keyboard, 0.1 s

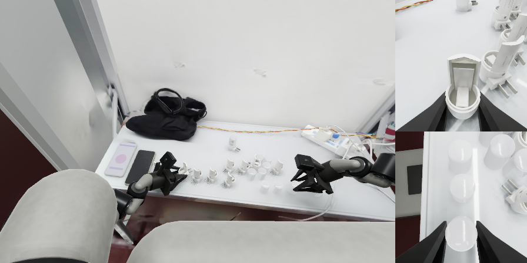R 334 593 327, -57 82 6, 12 1 99, 31. L -53 626 391, 75 42 51, 56 0 -83, 31. Base. Camera 645, 1 72 70, 100 -1 0

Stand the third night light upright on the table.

R> f5 s1 x10 L> x10
